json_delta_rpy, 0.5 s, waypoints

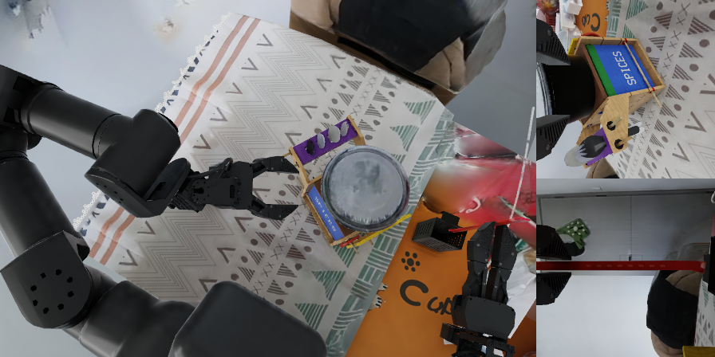R 415 -294 311, 97 25 2, -25 97 0, 15. L 318 54 250, 44 -61 -66, 87 46 16, 60. Camera 164 18 1035, 19 11 -98, 49 -87 0

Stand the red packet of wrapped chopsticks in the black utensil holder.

{"right": {"position": {"x": 11.5, "y": 2.7, "z": -69.0}, "rotation": {"roll": -0.6, "pitch": 5.5, "yaw": 0.4}, "grip": 0.00}, "left": {"position": {"x": -0.1, "y": 0.0, "z": 0.2}, "rotation": {"roll": 0.1, "pitch": 0.0, "yaw": 0.0}, "grip": 0.55}}
